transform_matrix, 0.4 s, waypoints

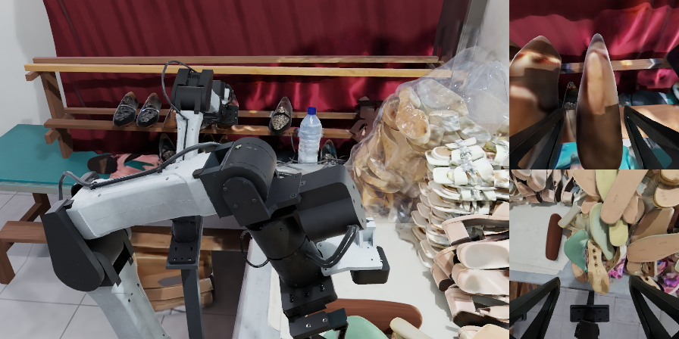R 269 -268 305, 45 2 -89, 0 -100 -3, 98. L 84 815 101, 11 86 -50, 99 -13 1, 80. Camera 159 -651 763, 2 85 -52, 100 -3 0
right matrix: 0.892 0.001 0.452 0.269 -0.010 -1.000 0.023 -0.268 0.451 -0.026 -0.892 0.305; gripper: 0.098
left matrix: 0.058 0.992 0.112 0.084 0.499 -0.126 0.857 0.815 0.865 0.006 -0.503 0.101; gripper: 0.080

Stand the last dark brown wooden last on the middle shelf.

right matrix: 0.892 0.002 0.451 0.269 -0.010 -1.000 0.024 -0.268 0.451 -0.026 -0.892 0.305
left matrix: 0.053 0.992 0.113 0.075 0.429 -0.124 0.895 0.729 0.902 0.001 -0.432 0.145; gripper: 0.086
